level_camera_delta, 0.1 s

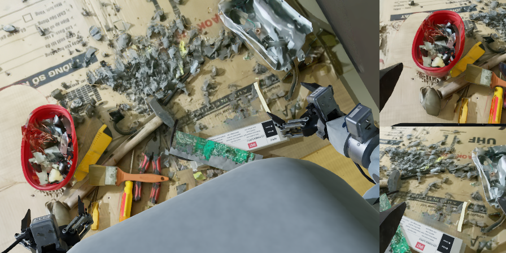R 205 976 334, -54 58 61, 75 1 66, 101. L -278 976 107, -23 59 78, 96 1 27, 101. Camera 1189, 0 96 27, 100 0 0

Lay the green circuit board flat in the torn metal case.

R492507494499496498484
